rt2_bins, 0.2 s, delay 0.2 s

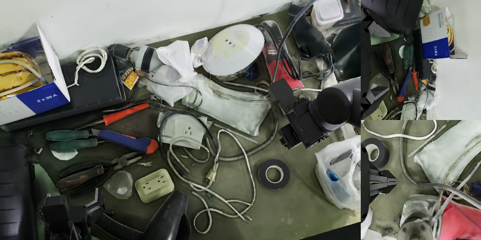R 355 -331 31, -1 0 -100, 23 -97 0, 3. L 361 227 133, 80 -13 -59, -15 -99 0, 107. Camera 180 17 1199, 25 -7 -96, -26 -96 0

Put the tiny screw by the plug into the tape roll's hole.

0 126 129 132 127 128 136 255 128 128 128 128 128 128 0
